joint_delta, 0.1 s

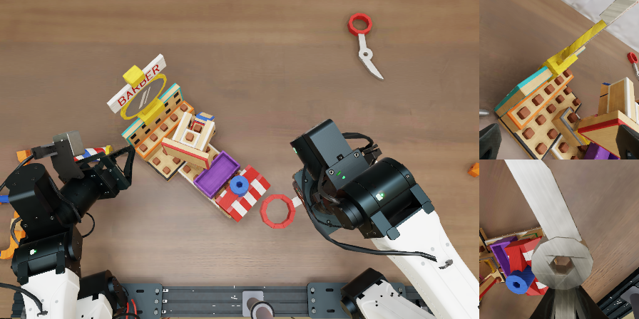R joints 34 67 73 -82 0 94, 177 -128 221, 21 12 -97, -84 -48 -24, 15. L joints 17 41 24 -17 35 -19, 265 225 170, 81 -36 -46, -4 -82 57, 79. Camera 32 -2 896, 29 -1 -96, 0 -100 1

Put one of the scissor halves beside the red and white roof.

R548528538526487473485 L500500500500500500501
